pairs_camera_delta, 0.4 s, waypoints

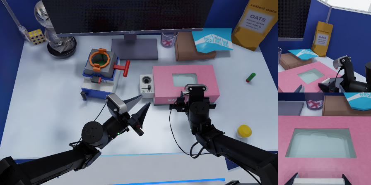R 197 4 855, -3 -63 77, 100 1 5, 50. L 13 29 684, 74 -65 18, 61 54 -58, 41. Camera 851, 2 -46 -89

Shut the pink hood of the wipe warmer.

R: position x=-3 y=-4 z=-7 rotation rx=+4.6 ry=+0.7 rz=-0.5 grip=-2 | L: position x=+0 y=+0 z=+0 rotation rx=-0.1 ry=+0.0 rz=+0.0 grip=+1
